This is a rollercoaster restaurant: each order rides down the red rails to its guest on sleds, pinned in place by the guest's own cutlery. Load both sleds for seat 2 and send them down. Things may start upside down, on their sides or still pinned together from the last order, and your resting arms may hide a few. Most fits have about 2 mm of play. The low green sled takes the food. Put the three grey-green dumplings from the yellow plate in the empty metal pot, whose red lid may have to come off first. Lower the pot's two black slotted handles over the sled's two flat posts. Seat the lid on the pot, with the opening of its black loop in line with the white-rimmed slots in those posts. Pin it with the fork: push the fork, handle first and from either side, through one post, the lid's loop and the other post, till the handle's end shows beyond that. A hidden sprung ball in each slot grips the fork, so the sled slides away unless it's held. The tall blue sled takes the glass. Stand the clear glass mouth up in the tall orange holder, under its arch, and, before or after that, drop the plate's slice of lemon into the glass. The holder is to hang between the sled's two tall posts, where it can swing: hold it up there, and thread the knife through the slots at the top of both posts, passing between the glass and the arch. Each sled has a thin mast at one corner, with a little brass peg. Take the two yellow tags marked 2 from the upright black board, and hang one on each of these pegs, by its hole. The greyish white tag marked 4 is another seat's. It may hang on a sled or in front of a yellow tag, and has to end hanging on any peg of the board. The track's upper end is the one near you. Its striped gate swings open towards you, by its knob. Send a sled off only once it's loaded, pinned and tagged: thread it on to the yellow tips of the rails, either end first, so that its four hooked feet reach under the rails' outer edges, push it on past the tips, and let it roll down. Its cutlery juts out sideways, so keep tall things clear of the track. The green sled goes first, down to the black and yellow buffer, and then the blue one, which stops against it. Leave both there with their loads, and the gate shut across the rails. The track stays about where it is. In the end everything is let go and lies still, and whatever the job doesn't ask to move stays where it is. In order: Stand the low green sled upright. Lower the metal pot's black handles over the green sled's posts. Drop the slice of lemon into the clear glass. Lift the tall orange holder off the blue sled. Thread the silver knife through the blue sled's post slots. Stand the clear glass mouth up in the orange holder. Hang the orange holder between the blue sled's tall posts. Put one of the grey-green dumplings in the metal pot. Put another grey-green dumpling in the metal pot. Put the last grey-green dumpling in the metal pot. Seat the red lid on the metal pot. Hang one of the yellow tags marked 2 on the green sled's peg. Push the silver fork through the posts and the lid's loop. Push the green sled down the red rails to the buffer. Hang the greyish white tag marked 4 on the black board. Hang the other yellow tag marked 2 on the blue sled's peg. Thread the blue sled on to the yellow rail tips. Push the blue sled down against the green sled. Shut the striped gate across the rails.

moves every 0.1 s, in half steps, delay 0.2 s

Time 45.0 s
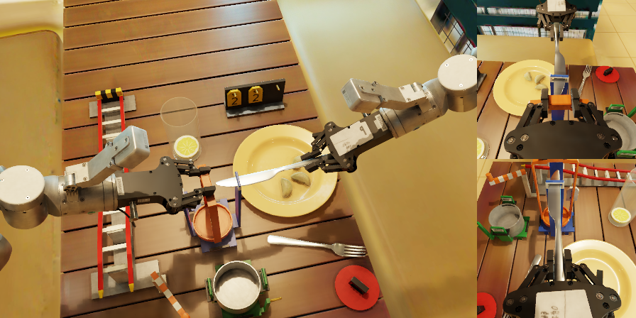C561 R526656338416550477473500596013e625613289 L484650328592529525527500404028e396612239

R513496505
R507498504
R504498501e502488498
R503498503e502488498
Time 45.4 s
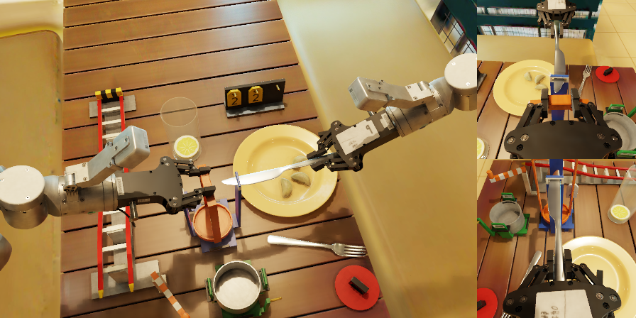C561 R529656339416550477473500596013e626613288 L484650328592529525527500404028e396612239

R503498503
R502496502
hold
hold
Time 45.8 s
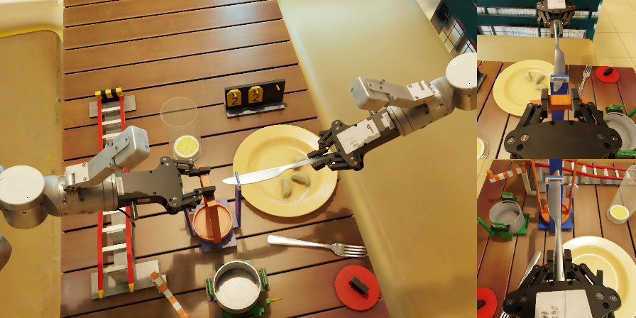C561 R529656339416550477474499596013e626612288 L484650328592529525527500404028e396612239

hold
hold
hold
hold
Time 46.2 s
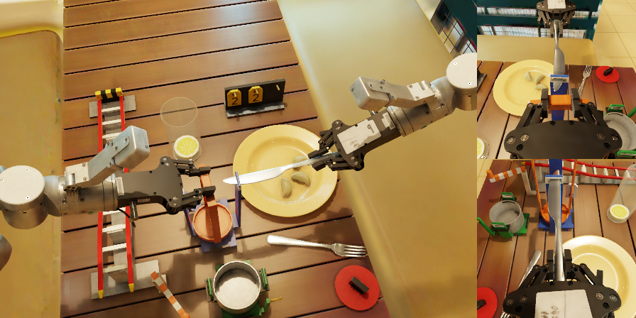C561 R529656339416550477474499596013e626612288 L484650328592529525527500404028e396612239

hold
L503500513500506500490
L505500526500514500490
L502496546502510500490
L498496557
L494496562
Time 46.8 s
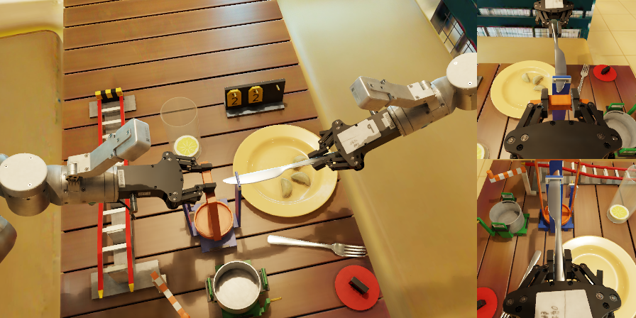C561 R529656339416550477474499596013e626612288 L484650331594529520521499402028e398613244

L493494568
L494492574500498500490
L493490576500496500490
L497494549
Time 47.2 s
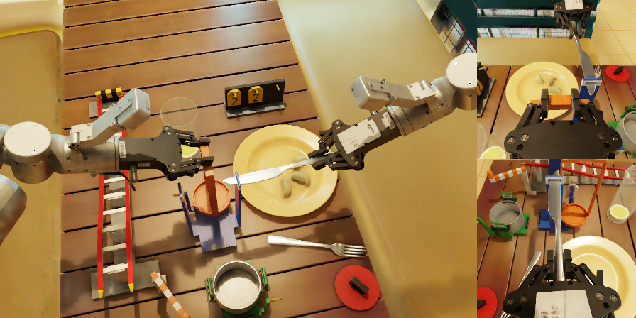C561 R529656339416550477474499596013e626612288 L483650343594529520521499402028e403614254

L512490548502486500490
L524488560500474500490
L525486542500482500490e507512506
L526490541500482500490e509516506
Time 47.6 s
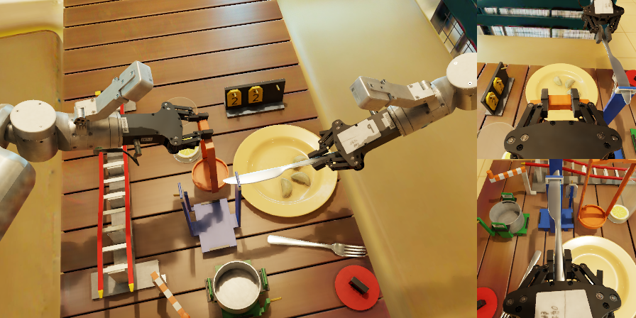C561 R529656339416550477474499596013e626612288 L483648356591530528530500405028e407615260

L526494559500472498490
L527496543500480498490
L523502544500482500490
L515508561500474500490
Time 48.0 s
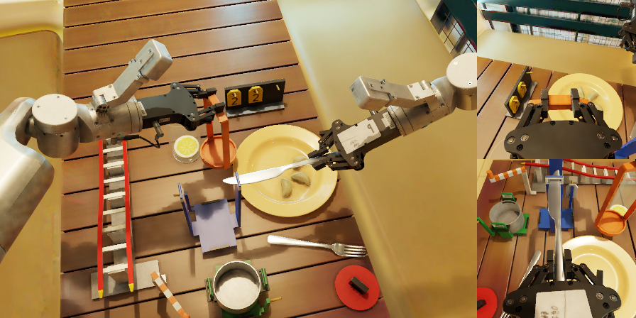C561 R529656339416550477474499596013e626612288 L487646367585530544546500411028e409617262

L514506546498480498490
L500518537498482500490
L489528543500478500490
L490530537498480500490
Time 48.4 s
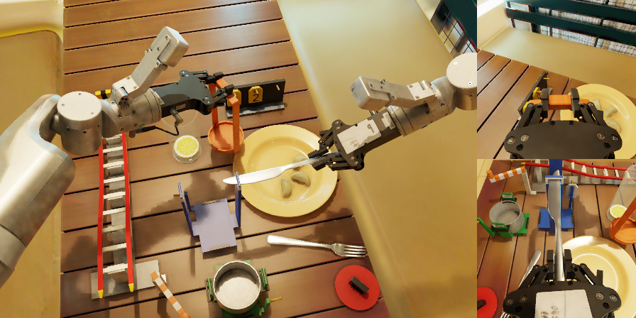C561 R529656339416550477474499596013e626612288 L489647377577529557559500419028e411619265

L498520520498488500490
L498518510e508520500
L498524508500496500490e508522500
L499526506
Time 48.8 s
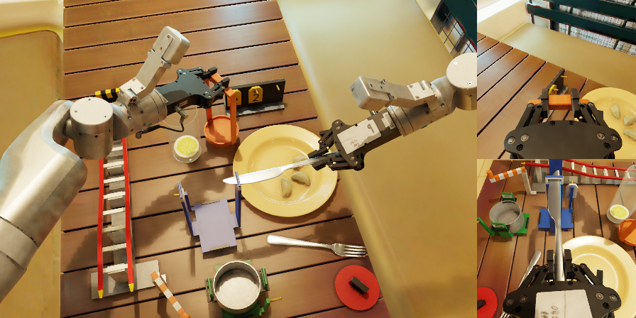C561 R529656339416550477474499596013e626612288 L487651383570530565568501427028e413621266

L499522504500496500490
L500518502
L502518498
L504518499
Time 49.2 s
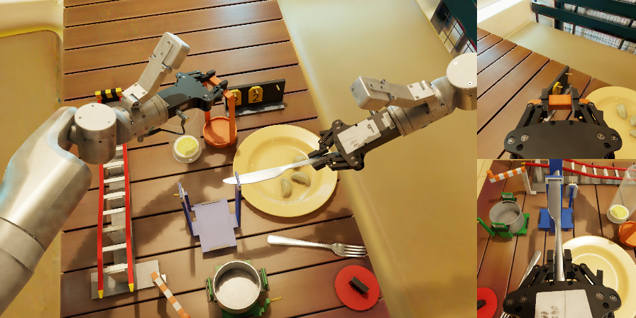C561 R529656339416550477474499596013e626612288 L486655385568529567570501429028e414624266

L502520500
L502520498
L502514498
L504508499
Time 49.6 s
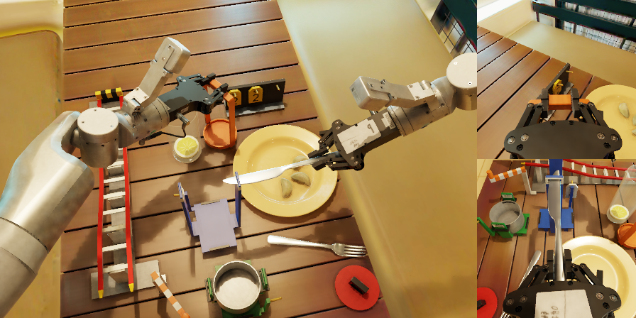C561 R529656339416550477474499596013e626612288 L486657385567529568571501429028e415625266

L504504499
L502504498
L502504498
L502504498
L502504498
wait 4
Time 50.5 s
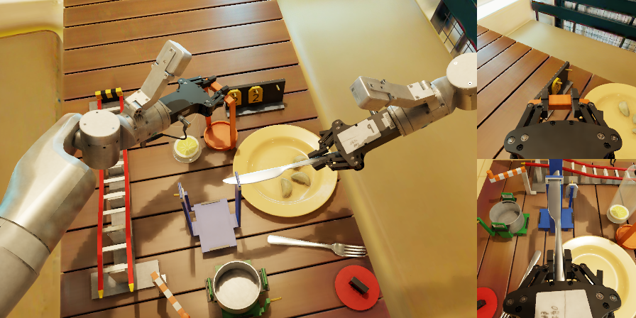C561 R529656339416550477474499596013e626612288 L487659384568530567570501429028e415625266

L500502500500500500540
L500502500500500500540
L478494481500500498537
L458484460503500497518
L428490447510496490505
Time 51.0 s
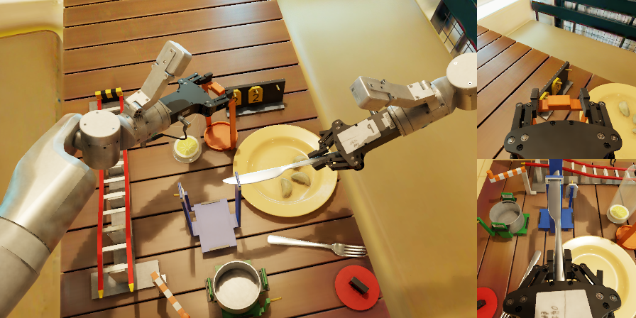C561 R529656339416550477474499596013e626612288 L486659384568529567570500429058e414625265

L416498443516496485500
L404522442514496485500
L403526448516498483500
L416548461514500485500e499542459
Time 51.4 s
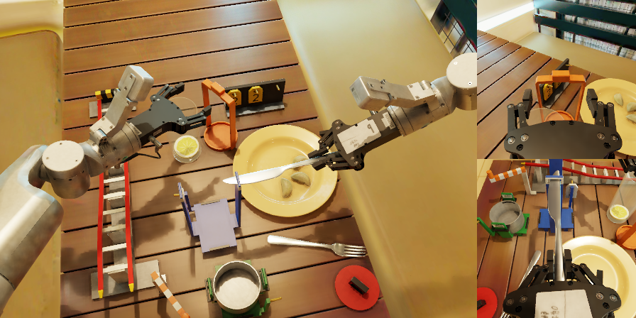C561 R529656339416550477474499596013e626612288 L473657373569518570571501429069e407627254

L429568470511500488500e515552479
L455556482506498489500
L473538492504498493500
L488514499
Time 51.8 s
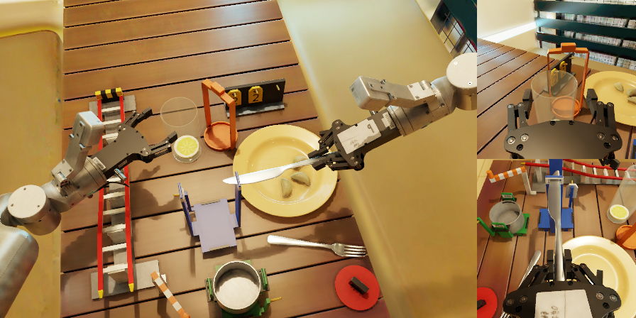C561 R529656339416550477474499596013e626612288 L458666365571504570570501429069e406633246

L494504501
L498496502
L498496502
hold
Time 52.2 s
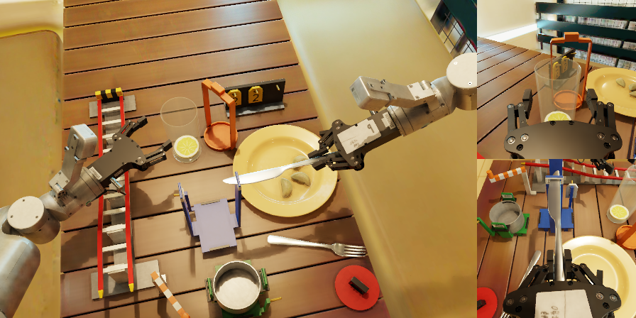C561 R529656339416550477474499596013e626612288 L456669364571501570570500429069e407636246

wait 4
L512506511
L522512519
L522510519
L517504518
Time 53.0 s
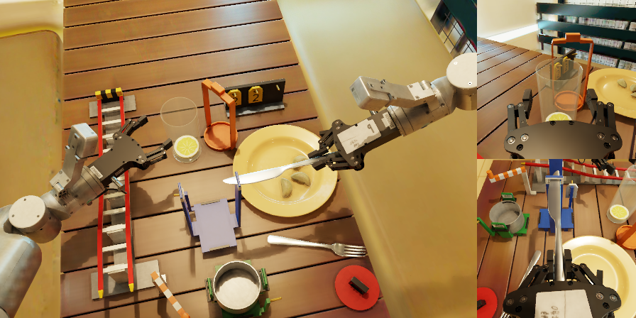C561 R529656339416550477474499596013e626612288 L457670366571501571571500429069e408636247

L515502518
L515502514
L510502508
L508502510
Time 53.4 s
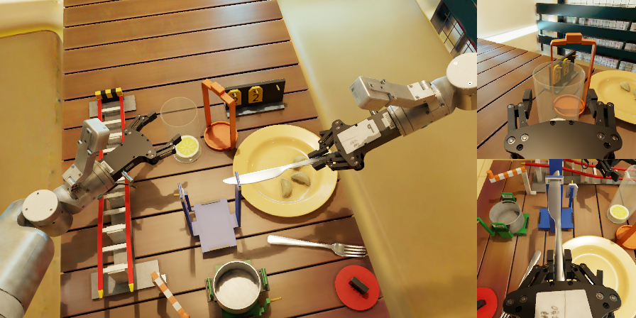C561 R529656339416550477474499596013e626612288 L460671369571500571571500429069e411638250

L510500510
L512500511
L512500511
L508502510
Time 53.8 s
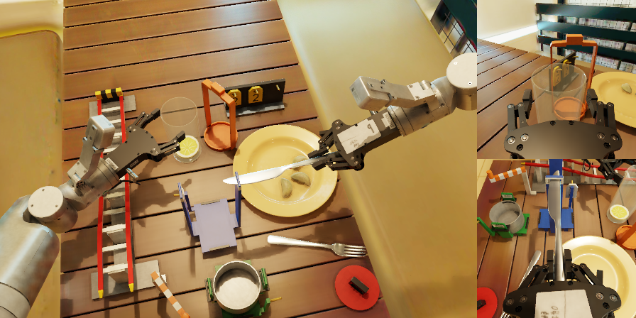C561 R529656339416550477474499596013e626612288 L462671371571500571571500429069e412638252

L503502505
hold
hold
hold
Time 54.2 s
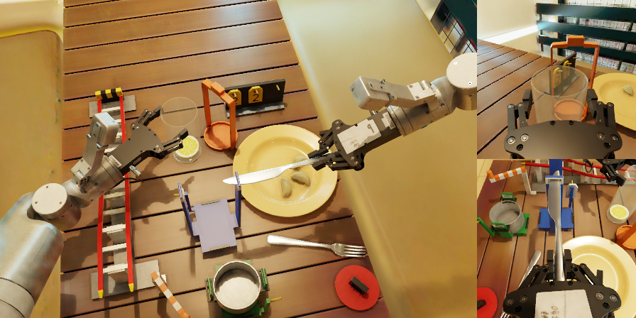C561 R529656339416550477474499596013e626612288 L463671372571500571571500429069e413639253

L502500500500500502481
L502500500500500500481
L502498500500500500485
L500500500500500500485
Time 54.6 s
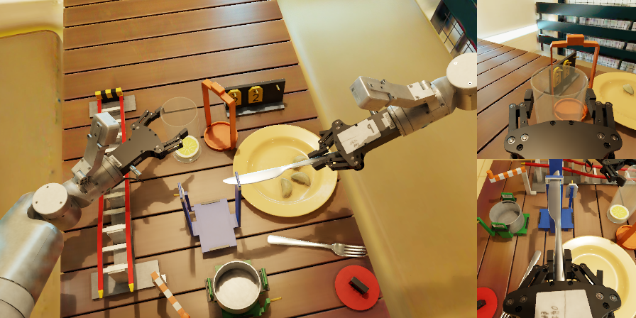C561 R529656339416550477474499596013e626612288 L463671372571501571571500429065e413638253

L500500500500500500485
L500498500
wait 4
L507486495
L514472491
L517476487
L515488487
L513496488
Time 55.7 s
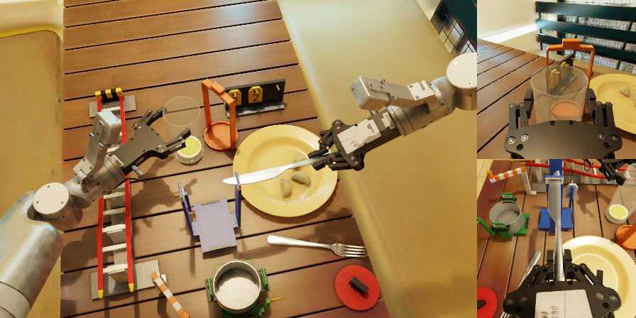C561 R529656339416550477474499596013e626612288 L465669371571501571571500429065e411637251

L513500488
L510500490
L510500490
L510500490
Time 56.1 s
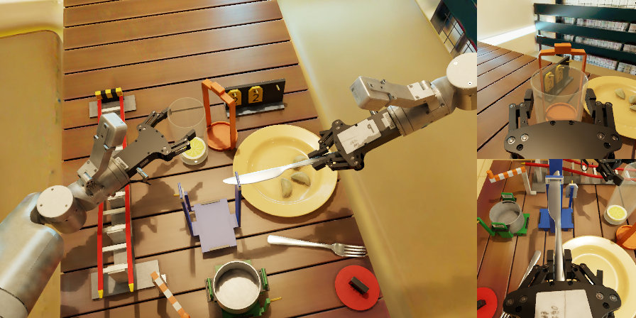C561 R529656339416550477474499596013e626612288 L468668369571501571571500429065e410637250

L508500493
L503500497
hold
hold
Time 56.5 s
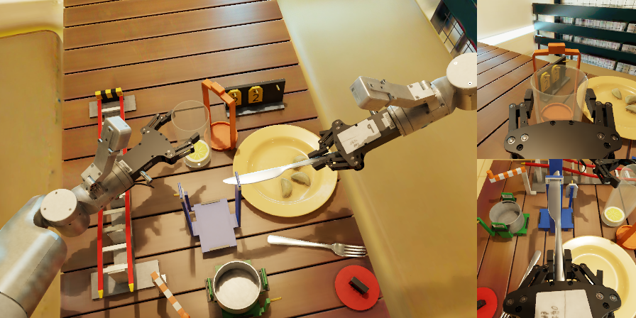C561 R529656339416550477474499596013e626612288 L469668367571501570570500429065e409637249

hold
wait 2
L510498512
L520500523
L527500528
